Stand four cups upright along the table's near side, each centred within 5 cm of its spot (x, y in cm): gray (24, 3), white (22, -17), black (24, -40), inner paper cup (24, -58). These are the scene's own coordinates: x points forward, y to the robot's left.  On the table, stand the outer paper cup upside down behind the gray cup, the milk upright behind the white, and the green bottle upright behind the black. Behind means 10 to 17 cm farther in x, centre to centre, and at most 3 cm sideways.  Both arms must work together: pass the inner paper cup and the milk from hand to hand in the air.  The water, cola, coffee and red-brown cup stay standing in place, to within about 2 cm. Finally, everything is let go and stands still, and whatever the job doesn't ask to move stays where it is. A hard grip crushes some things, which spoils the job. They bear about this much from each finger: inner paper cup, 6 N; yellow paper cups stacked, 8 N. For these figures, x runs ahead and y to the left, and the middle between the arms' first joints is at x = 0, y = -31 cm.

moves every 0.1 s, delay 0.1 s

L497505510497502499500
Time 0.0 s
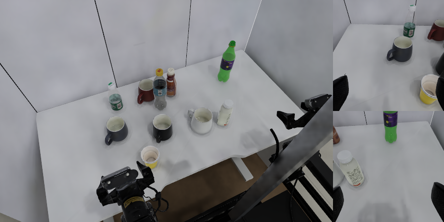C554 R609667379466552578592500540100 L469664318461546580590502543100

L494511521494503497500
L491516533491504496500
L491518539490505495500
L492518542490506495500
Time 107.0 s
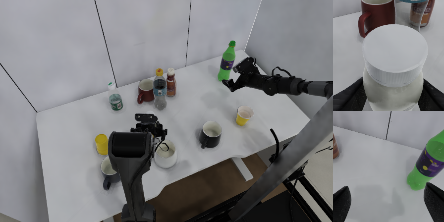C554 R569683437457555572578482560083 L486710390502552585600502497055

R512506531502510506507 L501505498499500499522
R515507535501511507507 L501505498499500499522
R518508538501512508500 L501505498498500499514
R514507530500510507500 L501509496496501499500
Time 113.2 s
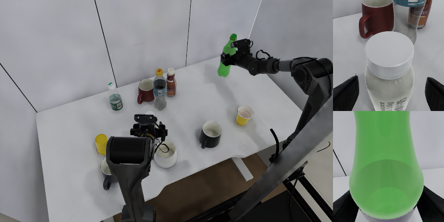C554 R569686472466547581592499539062 L486705386503552586600501497075

R473511460498490499500 L497474477497500500500
R473510460499490499500 L495476473495499500500
R474509461499490499500 L493477470493499501500
R474509460499490499500 L490480467492498501500
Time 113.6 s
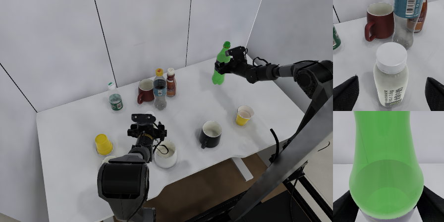C554 R561688459458548577587499549062 L485696379502554584600500497075

R474509460499490499500 L487483464491497500500
R475509460499490499500 L486485463491496500500
R475508461499489499500 L486485463490496500500
R476508460499489499500 L487485462490495500500
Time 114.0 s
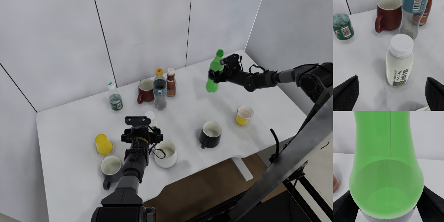C554 R552689446449548572581499558062 L480689367498561579600500502075

R476508461499489499500 L488483464491495501500
R475507459500488499500 L488480465492494500500
R475507459499488499500 L486479465492494501500
R475506460499488499500 L486479464492494501500
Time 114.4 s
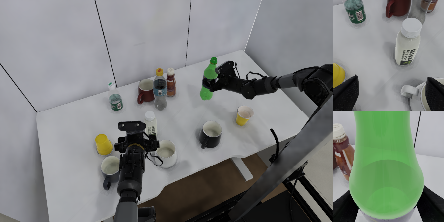C554 R543690434440547565573499568062 L476684355494569572600501508075

R475506459499488499500 L492486476495496500500
R476507459499488498500 L497492488497498500500
R479507462499488498500 L499495497
R486507472499492498500 L499496500
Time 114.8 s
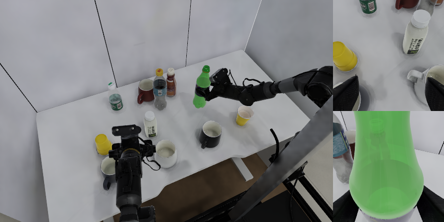C554 R535689422432547556563499577062 L474681348491572569599501512075

R490510477499494498500 L499495501
R491513479500494498500 L499495501
R492514480500494498500 L500496501
R494516483499495498500 L500498501
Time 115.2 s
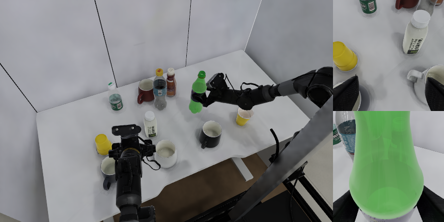C554 R531689415428546552558499581062 L474680349491572569599501512075

R495517485498496497500
R497517487498496497500
R498516489498497497500
R500518492498498497500
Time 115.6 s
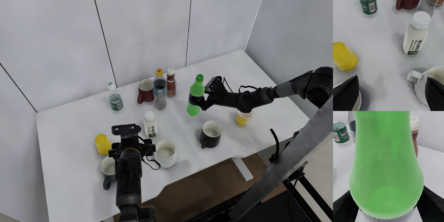C554 R529691412426546550556499583062 L474680349491572569599501513075

R501520493498498497500
R502522494498499497500
R502520494498499497500
R502517494499499497500
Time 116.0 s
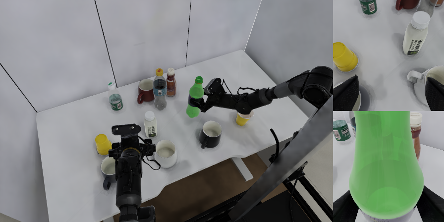C554 R529693412426546549555499583062 L474680349491572569599501512075

R503514495499499497500
R503513495498499497522
R503513495498499497522
R504514495498500496513
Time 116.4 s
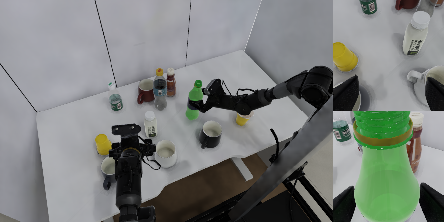C554 R528692412425543550555499584082 L474680349491572569599501512075

R504516495497499495500
R504516495497499495500
R504514496497500496500
R504511498498500497500
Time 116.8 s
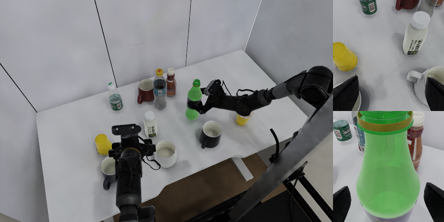C554 R529695411426546549555499584083 L474680349491572569599501512075

R502506499
R501503500
hold
hold
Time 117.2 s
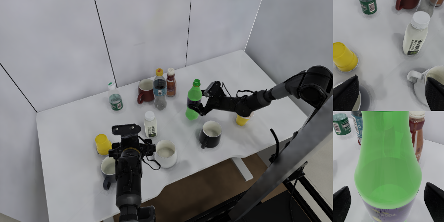C554 R529696411426547549555499584083 L474680349491572569599501512075

hold
R508496495
R515491490
R524484484500500499500
R529478481
R529479482499500499500
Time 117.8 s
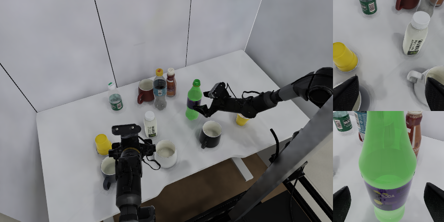C554 R536693406427549548554499584083 L474680349491572569599501512075

R533482484497501496500
R536483486495503494500
R540484487494504492500
R531489491495503494500
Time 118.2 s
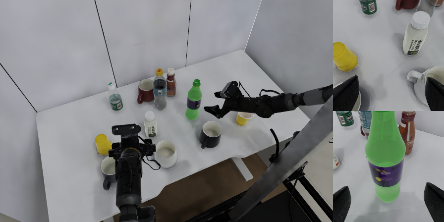C554 R547688401431555547555499583083 L474680349491572569599501512075

R532490491495504493500
R535488490494505493500
R539487488494505492500
R531488491495504493500
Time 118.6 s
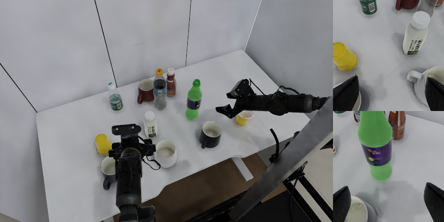C554 R558685397439565545559499581083 L474680349491572569599501512075

R525486492496504495500
R521485494497504497500
R519485495498504498500
R516486496499503498500
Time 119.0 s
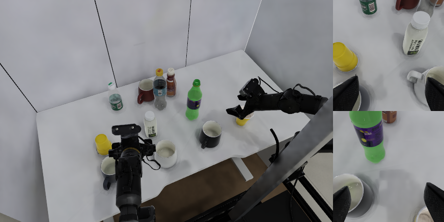C554 R567684394445571544562500579083 L474680349491572569599501512075

R513487497499503498500
R511487499
R509488500500502500500
R508488500500502500500
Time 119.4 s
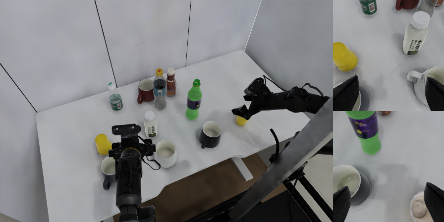C554 R571682393449574544564499577083 L474680349491572569599501512075

R506488498
R506488498500501500500
R505489499
R502490501
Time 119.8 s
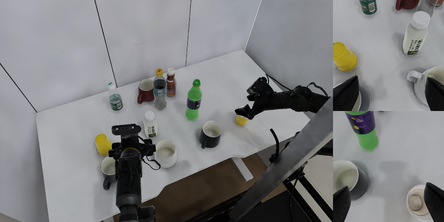C554 R573681392451576543565499576083 L474680349491572569599501512075

R500491502
R499491502502501503500
R498491502502501503500
R498491501502501503500
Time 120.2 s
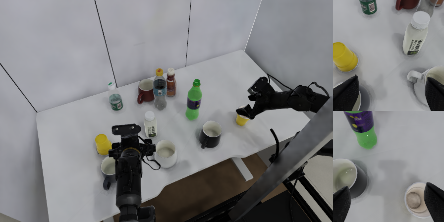C554 R574681392451576543565499576083 L474680349491572569599501512075

R498492501
R499494501
R499497501
hold
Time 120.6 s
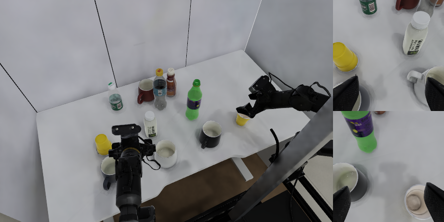C554 R574679392450575544566499575083 L474680349491572569599501512075

hold
hold
hold
hold
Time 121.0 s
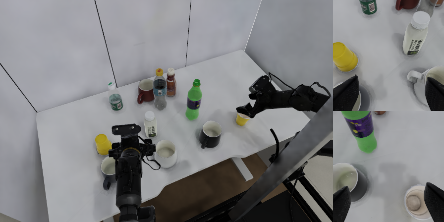C554 R574679392450575544566499575083 L474680349491572569599501512075

hold
hold
hold
hold
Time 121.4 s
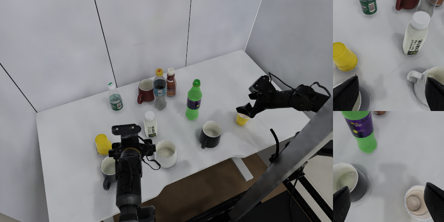C554 R574679392450574545566499575083 L474680349491572569599501512075

hold
hold
hold
hold
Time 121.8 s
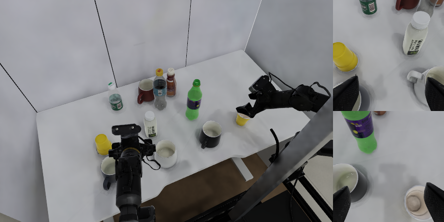C554 R574679393450574545566499575083 L474680349491572569599501512075

done
